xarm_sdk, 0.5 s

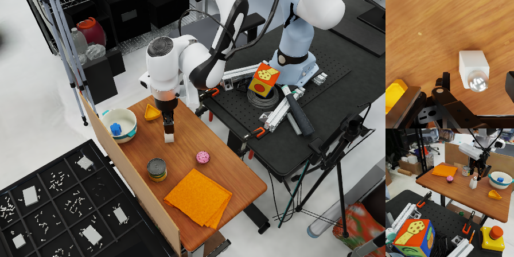R 565 -29 88, -1 0 -100, 49 87 -1, 62. Camera 871 544 939, -34 -48 -81, -81 58 0
arm.set_servo_cartesian([564.8, -29.3, 87.9, -179.6, -0.7, 150.8])
arm.set_gripper_position(589)

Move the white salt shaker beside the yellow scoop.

arm.set_servo_cartesian([569.8, -30.4, 49.3, -180.1, 0.1, 151.3])
arm.set_gripper_position(596)
